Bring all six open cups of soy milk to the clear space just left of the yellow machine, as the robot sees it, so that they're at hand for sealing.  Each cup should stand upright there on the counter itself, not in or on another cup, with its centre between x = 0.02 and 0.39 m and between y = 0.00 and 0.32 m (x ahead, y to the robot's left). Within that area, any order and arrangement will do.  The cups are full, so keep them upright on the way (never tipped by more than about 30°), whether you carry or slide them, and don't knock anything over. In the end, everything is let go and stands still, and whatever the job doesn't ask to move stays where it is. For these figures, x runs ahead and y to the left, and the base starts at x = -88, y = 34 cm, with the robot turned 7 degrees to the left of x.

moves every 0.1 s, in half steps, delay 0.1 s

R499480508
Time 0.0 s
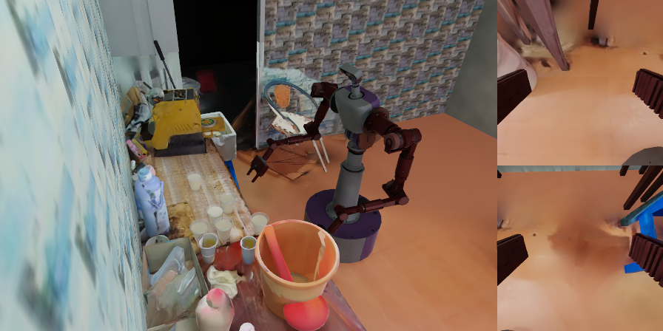C534 R502867749444579477464502593092e628802806 L590876573445581480465499594092e718800616 E500538

R504468519499500502500 L509506499
R499438532498500506500 L509506499
R498416544499500508500 L504504500
R496398554498500512500 L504502501
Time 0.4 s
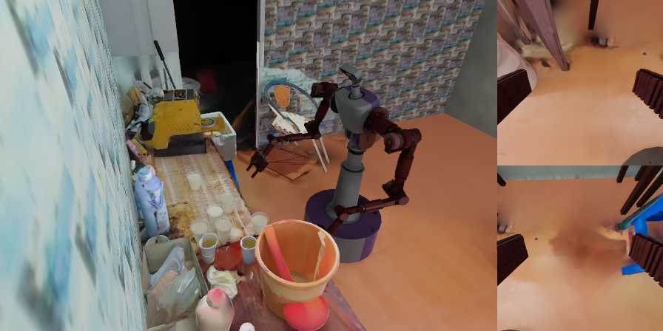C534 R500853754440576475465502593092e629801811 L590876573445581480465499594092e718800616 E500538

R498392555494500515500
R497388559495500518500
R496390554495498518500
R495388556495498519500
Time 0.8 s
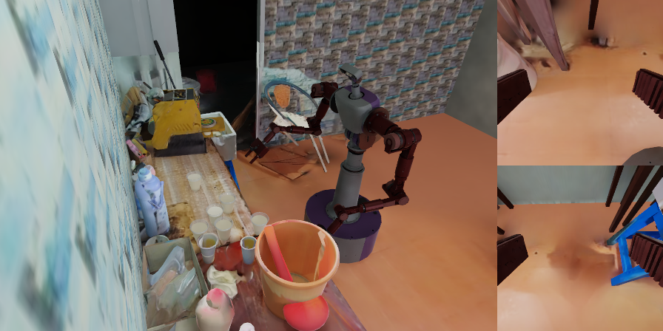C534 R497828766430566472464502593092e633798822 L590876573445581480465499594092e718800616 E500538

R495388556495500519500
R495390556493500517500
R495390556493500517500
R495388556495500518500
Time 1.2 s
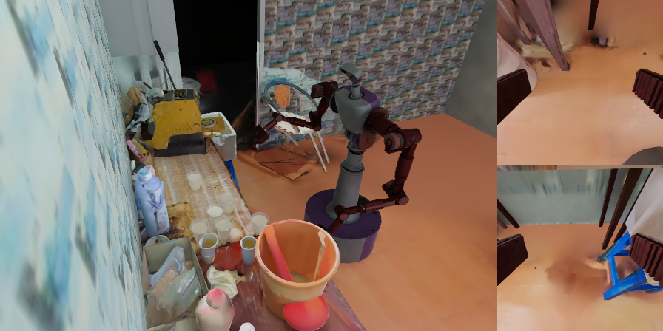C534 R495803778421553469464502593092e634794833 L590876573445581480465499594092e718800616 E500538

R494388554496500516500
R496396550498500512500
R497404546498498510500
R498432533498498506500
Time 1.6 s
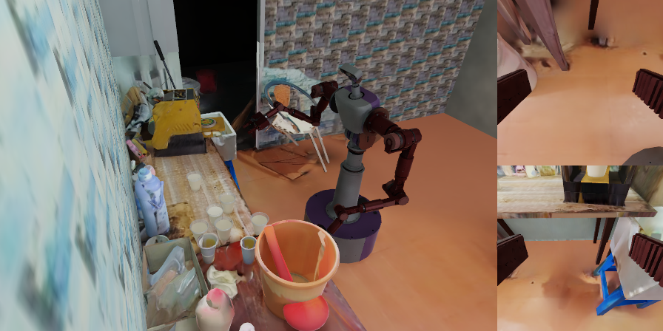C534 R493779789416543467464501593092e633789842 L590876573445581480465499594092e718800616 E500538

R500456523499500504500
R503482510
hold
R503506497
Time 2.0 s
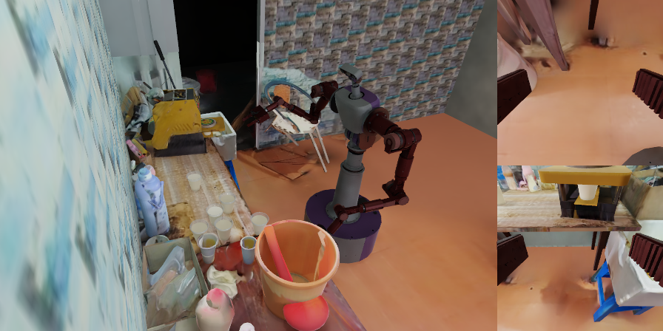C534 R493772792414540467464501593092e631787845 L590876573445581480465499594092e719800615 E500538

R503506499
R504508500
R505508498
R503508497
R503506497
R505506498
R505508498
R503508497
R503506497
R504506500
R504508500
R505508498
R503506497
R503506497
R505508498
R505508498
R503508499
R503508497
R505508498
R504506500
R504506500
R505508498
R503508497 B503504504
R503506497 B505509510
R505506498 B508513514
R505508498 B510516516
R503508497 B511517518
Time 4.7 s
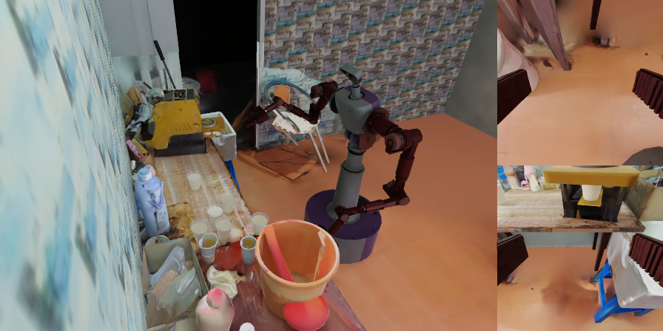C534 R491772787415540466463500593092e629787842 L592876569445581479463499593092e720800614 E500538

R503506497 B511517519
R505506498 B511517519
R505508498 B511517519
R503508497 B511517519
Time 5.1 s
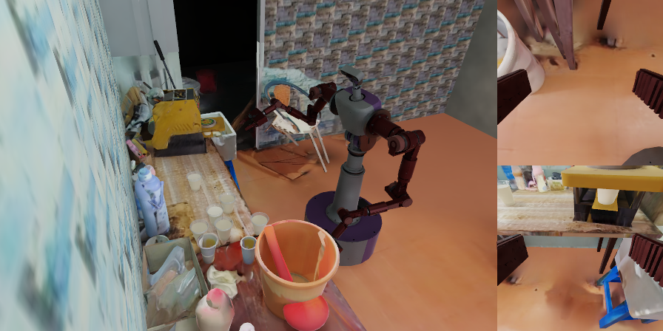C534 R488772777416540463460500592092e624787836 L596876562446581477460499592092e722800611 E500538

R503508497 B511517519
R505506498 B511516519
R505506498 B511516519
R504508497 B511516519
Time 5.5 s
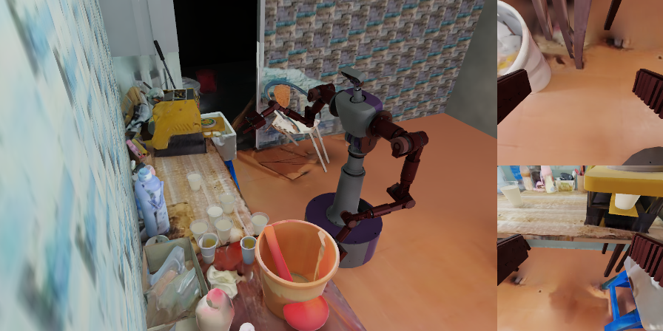C534 R485772764418540460456500590092e618787829 L601876554447581475457499590092e725800607 E500538

R503508499 B511517519
R504508500 B511517519
R505508498 B511517519
R504508497 B511517519
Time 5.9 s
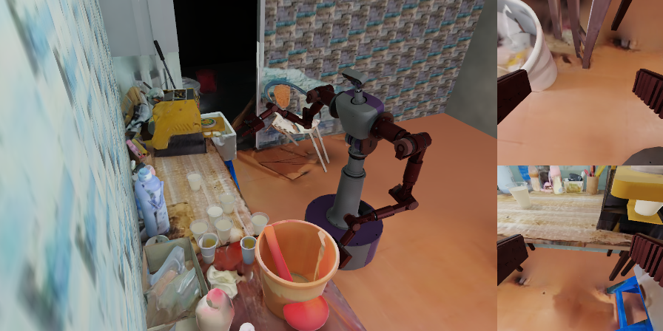C534 R482772754419540458454500589092e614787823 L605876547448581473454499589092e727800605 E500538

R504506497 B511517519
R505506498 B511517519
R505508498 B511517519
R504508498 B511517519
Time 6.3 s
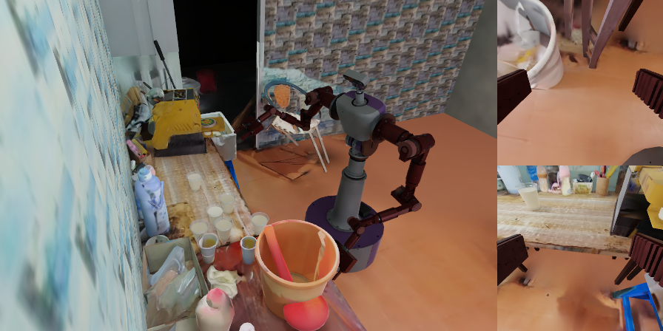C534 R480772740421540454450500587092e609787815 L611876539449581471451499587092e731800601 E500538

R504506498 B511516518
R505506499 B511516518
R505508499 B511516519
R504508498 B511517519
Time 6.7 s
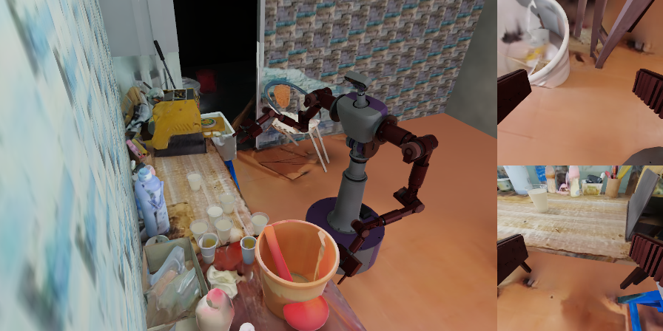C534 R478772729422540452447500585092e604787807 L616876532450581470448499585092e734800598 E500538

R504508498 B511517519
R506506499 B512517519
R506506499 B512517519
R503508499 B512517519
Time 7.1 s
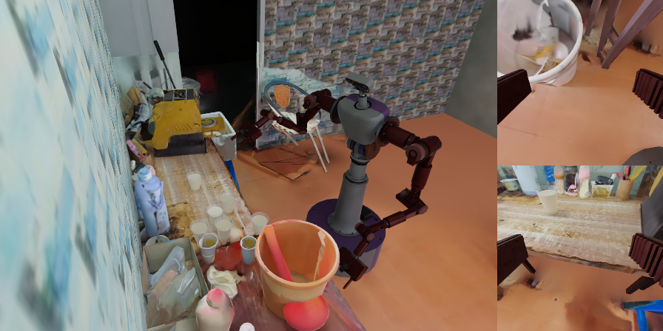C534 R477772717424540449444500583092e600787800 L621876525451581468445499583092e737800595 E500538

R504508498 B511517519
R506506499 B511516519
R506506499 B511516519
R504508498 B511516519
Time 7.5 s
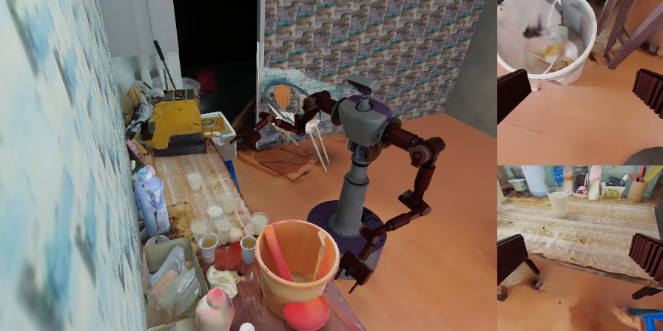C534 R476772705426540446441500581092e596787792 L627876518452581466442499581092e740800593 E500538

R504508498 B511516519
R506508499 B511517519
R506506499 B511517518
R503506500 B511517519
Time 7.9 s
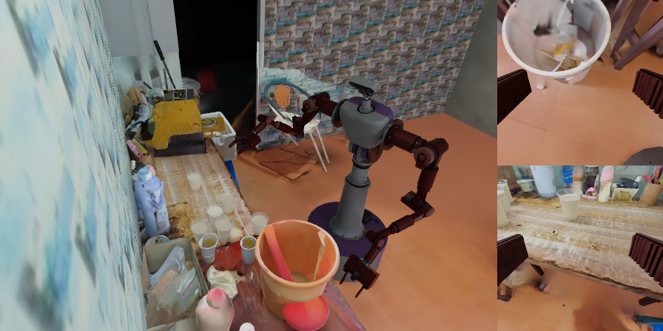C534 R475772693428540444439500579092e592787784 L633876512453581465439499579092e743800590 E500538

R503508500 B512517519
R506508499 B512516519
R506508499 B512516519
R504508498 B511516519
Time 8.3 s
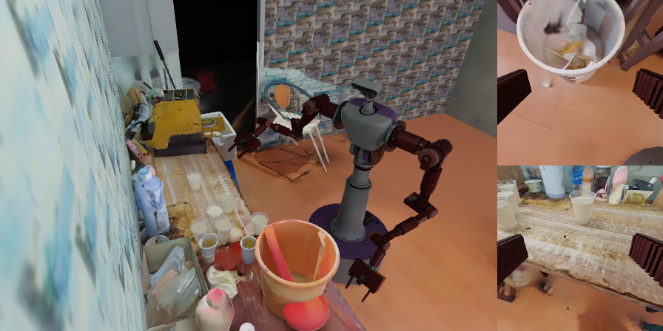C534 R475772681430540441436500577092e589787777 L639876505455581463436499577092e746800588 E500538

R504506498 B511516519
R506506500 B511517519
R506508500 B511517519
R504508498 B512517519
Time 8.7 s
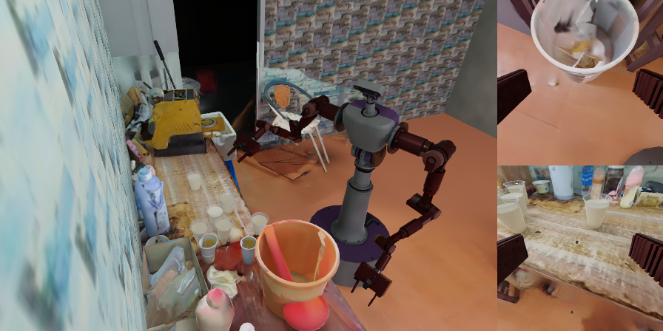C534 R476772671432540439433500575092e586787770 L645876500456581462434499575092e749800586 E500538

R504506498 B512517518
R506506500 B512516518
R506508500 B511516519
R504508498 B511516519
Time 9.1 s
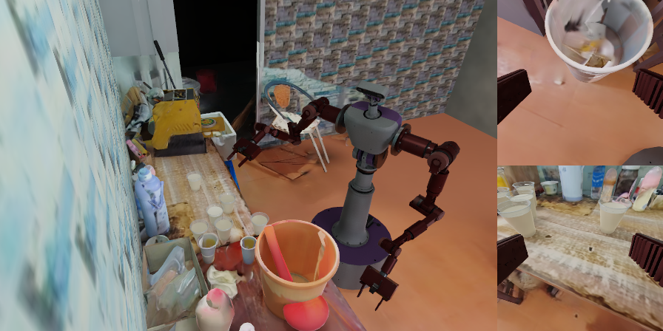C534 R476772657434540436431500572092e583787760 L652876494457581460431499572092e753800583 E500538

R503506500 B511516519
R504506501 B511516519
R506508500 B512516519
R504508499 B512517519
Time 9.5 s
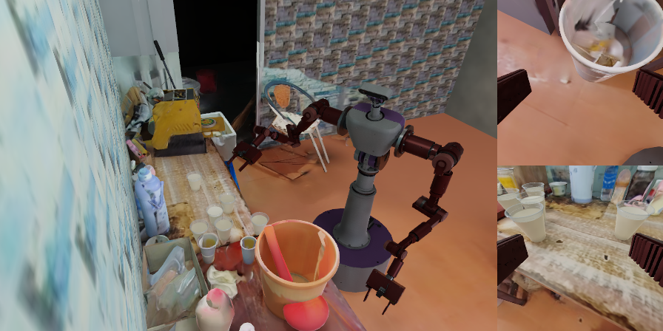C534 R478772645436540434428500570092e581787752 L659876488459581458428499570092e757800581 E500538

R504506499 B512517519
R506506500 B511517519
R506508500 B511517519
R504508499 B511516519
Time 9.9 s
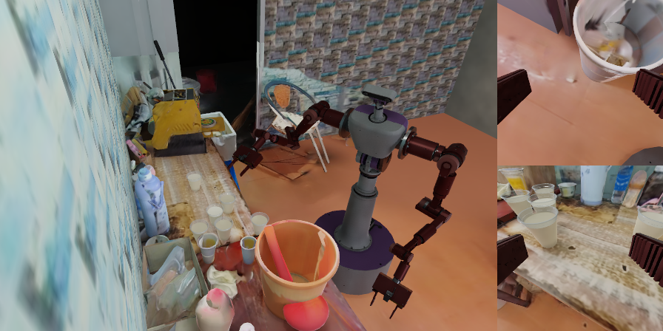C534 R479772633439540432426500567092e579787744 L666876483460581457426499567092e761800579 E500538

R504508499 B511516519
R506506500 B512516519
R506508500 B512516519
R504508499 B512516519
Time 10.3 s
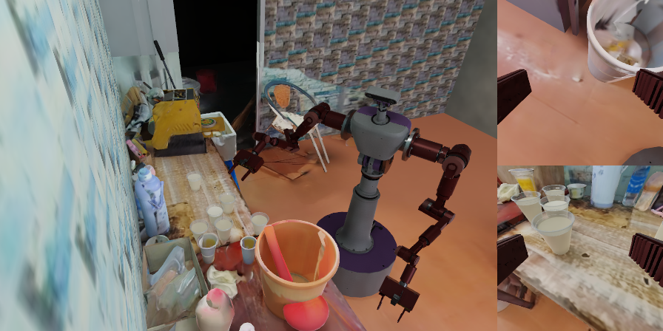C534 R481772622441540430423500564092e577787736 L673876477462581456424499565092e764800577 E500538

R504506499 B509512514
R506506501 B506508508
R504508502 B504504504
R503508500
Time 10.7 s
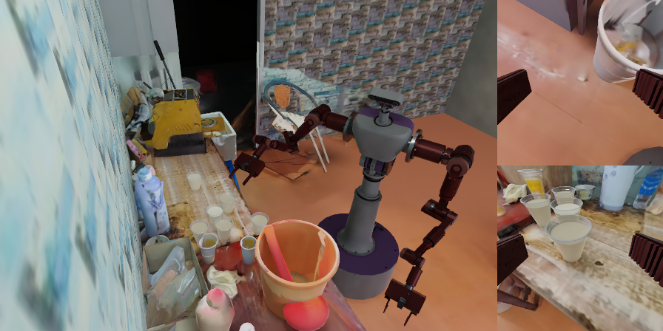C534 R483772614443540429422500563092e576787730 L678876474463581455422499563092e767800576 E500538

R504508499
R506506501
R506506501 E223511
R504508499 E223511
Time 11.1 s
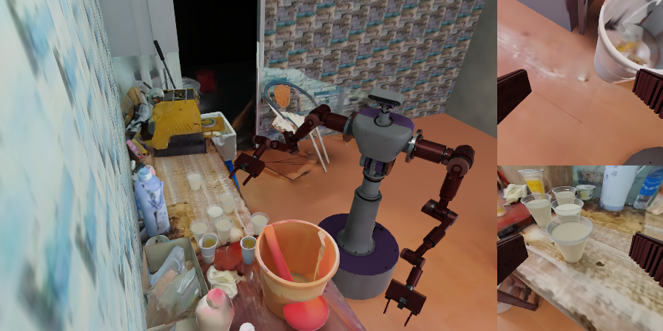C534 R483772614443540429422500563092e575787730 L678876474463581455422499563092e767800576 E494538

R504508498 E266504
R504506500 E336500
R506506502 E407500
R506508500 E474500
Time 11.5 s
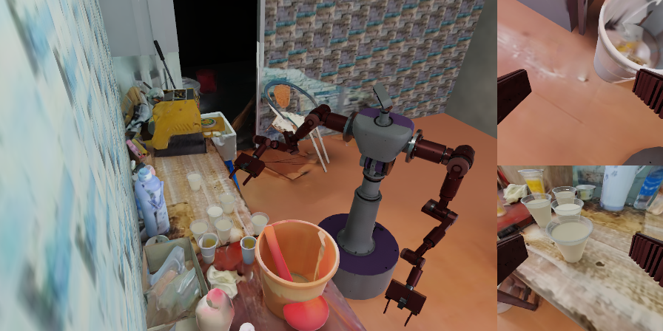C534 R483772614443540429422500563092e575787730 L678876474463581455422499563092e767800576 E449540

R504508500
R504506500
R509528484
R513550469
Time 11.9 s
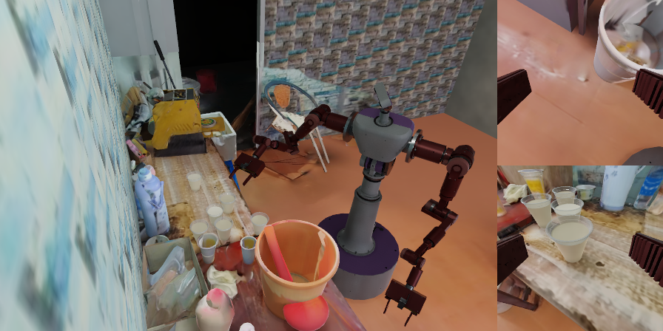C534 R483773613443540429422500563092e575788728 L678876474463581455422499563092e767800576 E445540

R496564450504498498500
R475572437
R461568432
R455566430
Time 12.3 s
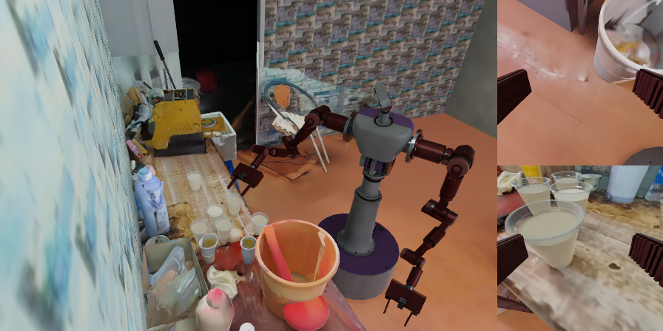C534 R478786600443541429422500562092e574792720 L678876474463581455422499563092e767800576 E445540

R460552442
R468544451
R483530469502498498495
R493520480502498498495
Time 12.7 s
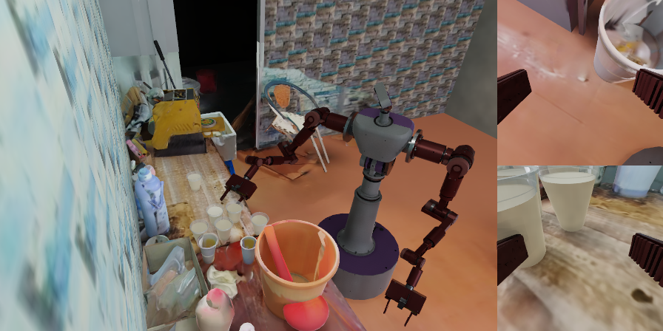C534 R470796591444542429422500562090e570794710 L678876474463581455422499563092e767800576 E445540

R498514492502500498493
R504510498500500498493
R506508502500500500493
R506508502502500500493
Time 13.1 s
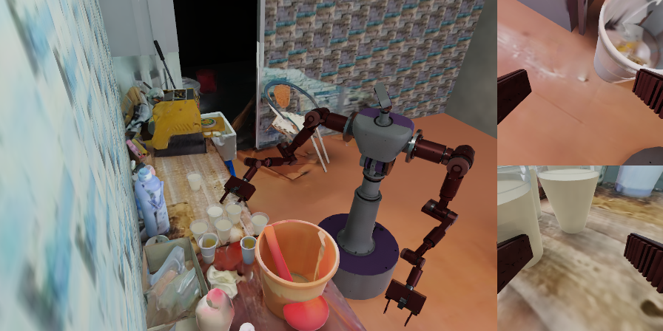C534 R469796589444541429422500562080e570794708 L678876474463581455422499563092e767800576 E445540

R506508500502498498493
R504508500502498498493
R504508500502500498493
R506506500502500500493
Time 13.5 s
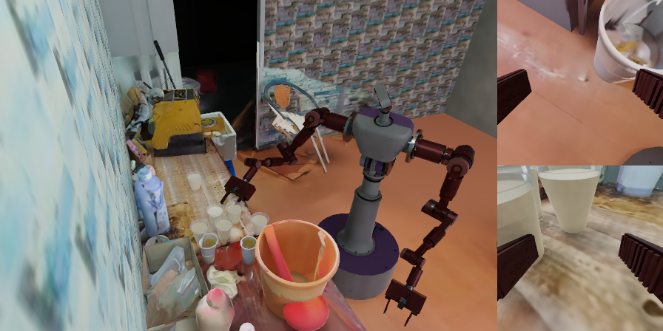C534 R469796589444542429422500562071e570795708 L678876474463581455422499563092e767800576 E445540

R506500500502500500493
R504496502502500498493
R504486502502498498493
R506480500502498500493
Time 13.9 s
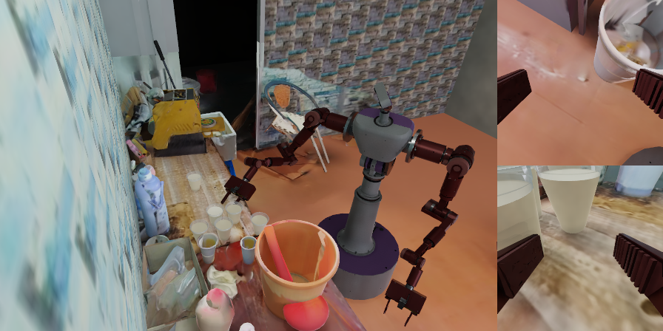C534 R470795589444542429421500562062e569794708 L678876474463581455422499563092e767800576 E445540

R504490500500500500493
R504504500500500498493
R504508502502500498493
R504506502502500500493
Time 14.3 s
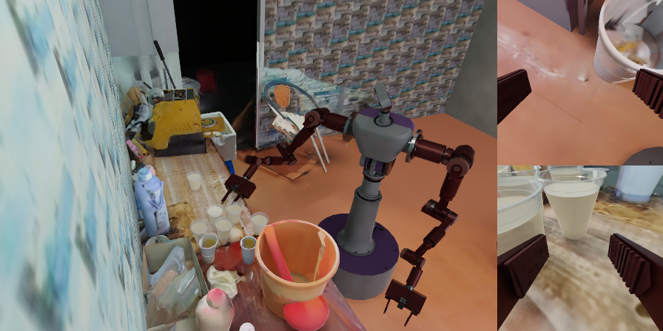C534 R470792589444542429421500562051e568794707 L678876474463581455422499563092e767800576 E445540

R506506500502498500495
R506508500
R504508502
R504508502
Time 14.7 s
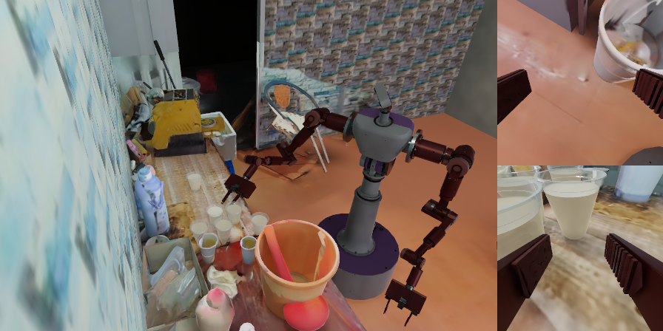C534 R470792589444542428421500562047e568794708 L678876474463581455422499563092e767800576 E445540

R506508500
R506508500
R504508500
R504508500
R506506502
R506506502
R504508500
R504508500
R504508500
R504508502
R506506502
R506508500
R506508500
R504506502
R504508502
R504508500
R506508500
R519498517
R531490535
R556476544
R576466547
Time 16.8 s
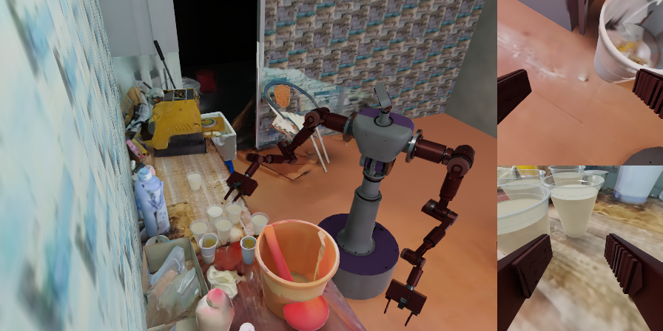C534 R476787594444541428421500561047e571794711 L678876474463581455422499563092e767800576 E445540

R591464513502500498540
R597464476502500498540
R577472469500500500524
R555482474500500500506
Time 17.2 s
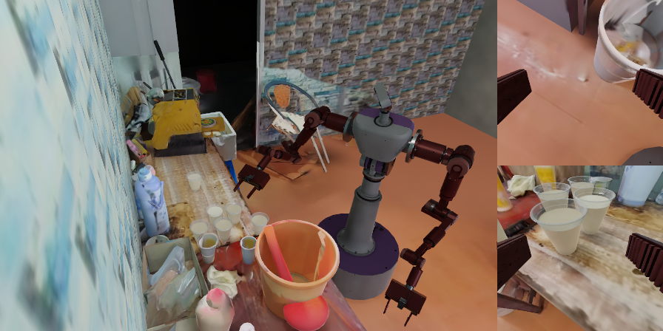C534 R493778593443541428421500562090e577795713 L678876474463581455422499563092e767800576 E445540

R531496485
R512502496
R504508500
R504508500
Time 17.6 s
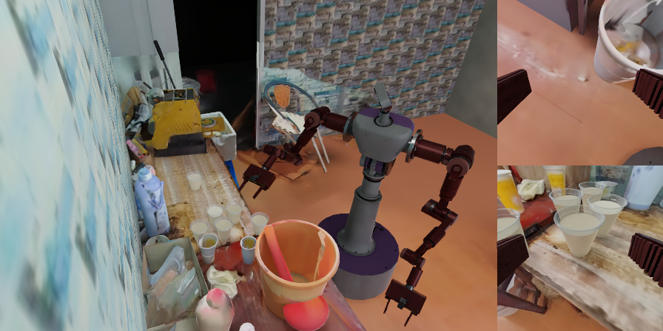C534 R496777591444541428421500562091e579797710 L678876474463581455422499563092e767800576 E445540

R504506502
R504506502
R506508500
R506506500
R504506500
R504508500
R506508500
R506506502
R504506502
R502504500
R502504500
R502504500
R504504500
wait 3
R487514487
R475526471
R464540455
R458546442
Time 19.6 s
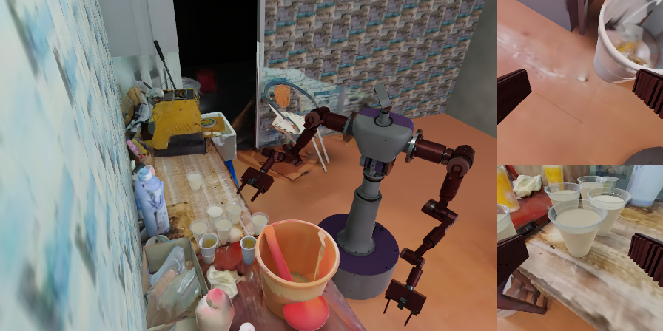C534 R492783586444542429422500562091e577797706 L678876474463581455422499563092e767800576 E445540

R455548438500498500500
R453550438
R460542448
R470534457
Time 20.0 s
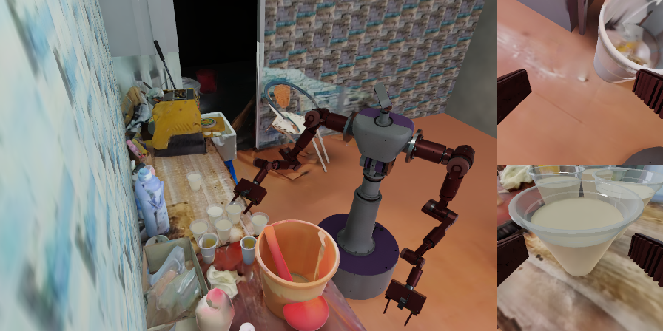C534 R482794574444543429421500562091e574798697 L678876474463581455422499563092e767800576 E445540

R481522471498500500495
R489512482498500500495
R496506492500500500493
R498500498500500500493
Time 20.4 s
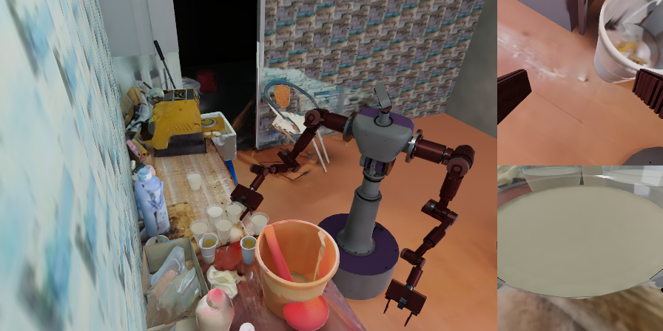C534 R479796570444541428421501562086e572798693 L678876474463581455422499563092e767800576 E445540

R500500500500498500493
R500500500500498500493
R500500500500500500493
R500500500500500500493
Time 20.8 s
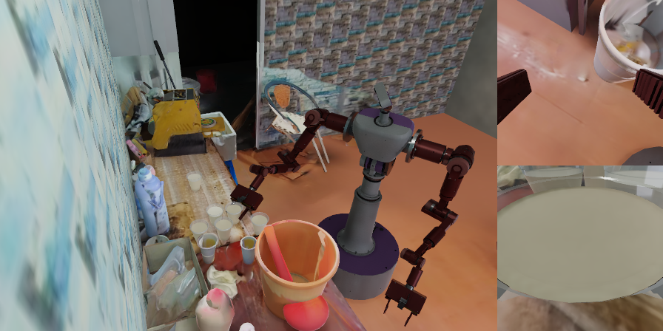C534 R479796569445541428421501561075e572798693 L678876474463581455422499563092e767800576 E445540

R500500500500500500493
R500502500502500500493
R502494498502500500493
R502486498500500500495
